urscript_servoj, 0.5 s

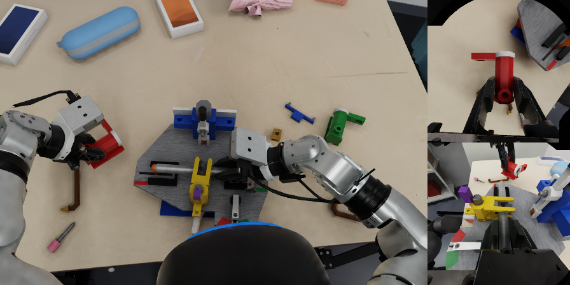R joints -45 -51 36 -9 42 31 45, 287 -15 104, 16 85 -50, 98 -18 1, 16. L joints -100 61 -121 39 -76 12 -58, 360 207 95, 23 -42 -88, -85 -53 3, 28. Camera 37 23 696, 46 -5 -89, -11 -99 0
servoj([-0.7888, -0.8965, 0.6299, -0.1598, 0.7257, 0.5394, 0.7941]) # right
rq_move(204) # right
servoj([-1.7504, 1.0725, -2.1075, 0.6826, -1.3193, 0.2181, -1.0042]) # left
rq_move(166) # left

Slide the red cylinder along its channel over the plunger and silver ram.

rq_move(255) # right
servoj([-1.7435, 1.1145, -1.9886, 0.6558, -1.0797, -0.0868, -1.2439]) # left
rq_move(254) # left
